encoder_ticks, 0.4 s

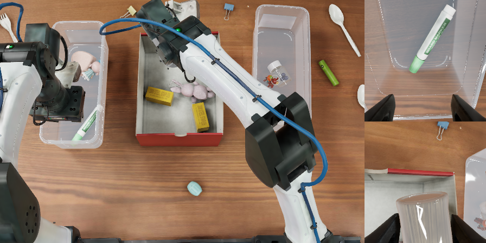R joints 37 129 113 -58 34 25, 460 -37 136, 52 -31 -80, -1 -93 36, 44. L joints 1 98 77 -72 0 5, 292 257 128, -5 -1 -100, -5 -100 1, 51. Camera 26 10 906, 31 0 -95, -1 -100 0
2468,3511,3338,1393,2438,2332,44,2059,3157,2920,1232,2051,2108,51

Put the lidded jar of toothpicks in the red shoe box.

2475,3499,3331,1404,2468,2344,0,2072,3153,2898,1255,2057,2166,51
